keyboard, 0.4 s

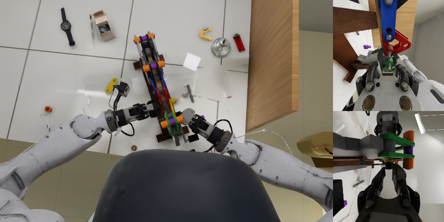R 55 870 173, -84 2 54, -1 -100 2, 18. L -33 870 206, 95 -1 32, 0 -100 -1, 22. Camera 1030, 0 98 21, 100 0 0

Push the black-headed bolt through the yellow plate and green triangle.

R> x18 L> a25 f1 s9
